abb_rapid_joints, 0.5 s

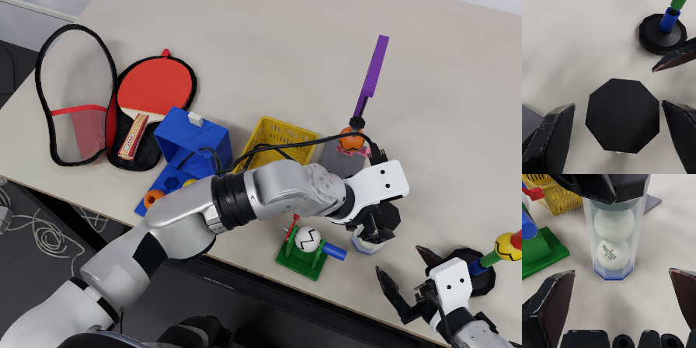R joints -15 -54 13 17 37 8 50, 335 -172 63, 59 72 -36, 77 -63 -1, 72. L joints -80 7 -46 40 -57 58 -5, 374 -116 111, 42 -60 -67, -81 -58 1, 65. Camera 74 -59 687, 43 21 -88, 44 -90 0
T_ROB_R: MoveAbsJ [-15.1,-53.5,12.8,17.4,37.3,8.2,50.3], vmax, fine, tool0;
T_ROB_R: g_MoveTo 71.7;
T_ROB_L: MoveAbsJ [-79.9,6.6,-45.6,40.1,-57.3,58.2,-4.7], vmax, fine, tool0;
T_ROB_L: g_MoveTo 65.2;

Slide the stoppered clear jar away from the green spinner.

T_ROB_R: MoveAbsJ [-16.6,-52.1,14.1,17.2,36.5,9.1,48.7], vmax, fine, tool0;
T_ROB_R: g_MoveTo 71.8;
T_ROB_L: MoveAbsJ [-76.9,21.3,-35.2,20.4,-66.0,67.7,0.5], vmax, fine, tool0;
T_ROB_L: g_MoveTo 53.7;
